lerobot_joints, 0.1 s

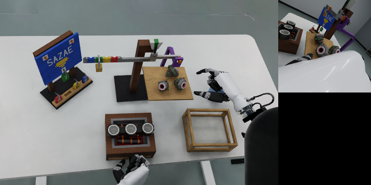R joints 29 -36 34 84 -88 -29 6, 472 -122 134, 24 96 -17, 87 -13 47, 57, tips -45 112 187, -44 185 202, -49 123 148, -68 130 137, -88 137 128. L joints 23 14 -56 -100 -104 23 9, 262 98 -24, 74 2 -67, 3 -100 0, 39, tips 36 108 189, 38 182 200, 43 125 148, 65 130 140, 85 134 133. Camera 21 201 850, 50 -15 -86, -7 -99 13
{"right_j1.pos": 29.0, "right_j2.pos": -35.9, "right_j3.pos": 34.2, "right_j4.pos": 84.1, "right_j5.pos": -88.1, "right_j6.pos": -29.3, "right_j7.pos": 6.1, "right_grip.pos": 60, "right_thumb_x.pos": -44.8, "right_thumb_y.pos": 112.4, "right_thumb_z.pos": 187.4, "right_index_x.pos": -43.5, "right_index_y.pos": 185.4, "right_index_z.pos": 202.1, "right_middle_x.pos": -49.2, "right_middle_y.pos": 123.4, "right_middle_z.pos": 148.4, "right_ring_x.pos": -68.2, "right_ring_y.pos": 129.8, "right_ring_z.pos": 137.5, "right_little_x.pos": -87.5, "right_little_y.pos": 136.8, "right_little_z.pos": 128.1, "left_j1.pos": 23.1, "left_j2.pos": 13.6, "left_j3.pos": -56.4, "left_j4.pos": -99.9, "left_j5.pos": -103.9, "left_j6.pos": 23.4, "left_j7.pos": 8.5, "left_grip.pos": 41, "left_thumb_x.pos": 36.0, "left_thumb_y.pos": 108.2, "left_thumb_z.pos": 189.2, "left_index_x.pos": 38.5, "left_index_y.pos": 182.1, "left_index_z.pos": 200.4, "left_middle_x.pos": 43.3, "left_middle_y.pos": 125.1, "left_middle_z.pos": 147.8, "left_ring_x.pos": 64.5, "left_ring_y.pos": 130.0, "left_ring_z.pos": 140.3, "left_little_x.pos": 85.5, "left_little_y.pos": 134.2, "left_little_z.pos": 132.9}

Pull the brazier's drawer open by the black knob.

{"right_j1.pos": 29.0, "right_j2.pos": -35.9, "right_j3.pos": 34.2, "right_j4.pos": 84.1, "right_j5.pos": -88.1, "right_j6.pos": -29.3, "right_j7.pos": 6.1, "right_grip.pos": 63, "right_thumb_x.pos": -44.8, "right_thumb_y.pos": 112.9, "right_thumb_z.pos": 187.2, "right_index_x.pos": -43.7, "right_index_y.pos": 184.9, "right_index_z.pos": 202.1, "right_middle_x.pos": -49.2, "right_middle_y.pos": 123.4, "right_middle_z.pos": 148.4, "right_ring_x.pos": -68.2, "right_ring_y.pos": 129.8, "right_ring_z.pos": 137.5, "right_little_x.pos": -87.5, "right_little_y.pos": 136.8, "right_little_z.pos": 128.1, "left_j1.pos": 23.1, "left_j2.pos": 13.7, "left_j3.pos": -56.4, "left_j4.pos": -99.9, "left_j5.pos": -104.0, "left_j6.pos": 23.4, "left_j7.pos": 8.6, "left_grip.pos": 37, "left_thumb_x.pos": 36.0, "left_thumb_y.pos": 108.4, "left_thumb_z.pos": 189.2, "left_index_x.pos": 38.5, "left_index_y.pos": 181.8, "left_index_z.pos": 200.4, "left_middle_x.pos": 43.3, "left_middle_y.pos": 125.1, "left_middle_z.pos": 147.7, "left_ring_x.pos": 64.5, "left_ring_y.pos": 130.0, "left_ring_z.pos": 140.3, "left_little_x.pos": 85.5, "left_little_y.pos": 134.2, "left_little_z.pos": 132.9}
